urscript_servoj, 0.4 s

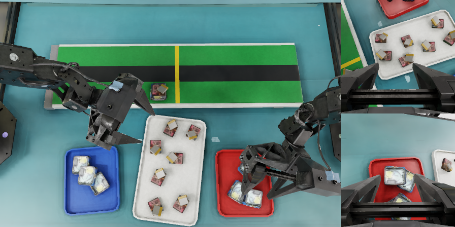R joints -4 2 61 88 43 -170, -122 -186 48, -66 36 -66, 16 93 34, 57. L joints 13 2 44 98 -25 -69, 13 60 91, -26 -67 -70, -91 41 -5, 60. Camera -133 0 685, 28 0 -96, 0 -100 0
servoj([-0.0765, 0.0427, 1.0601, 1.5390, 0.7589, -2.9705]) # right
rq_move(34) # right
servoj([0.2314, 0.0330, 0.7707, 1.7060, -0.4368, -1.1992]) # left
rq_move(22) # left

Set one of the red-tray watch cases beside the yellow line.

servoj([-0.0763, 0.0636, 1.0601, 1.5603, 0.7598, -3.0014]) # right
rq_move(30) # right
servoj([0.1202, 0.0706, 0.6767, 1.9915, -0.4924, -1.4130]) # left
rq_move(18) # left
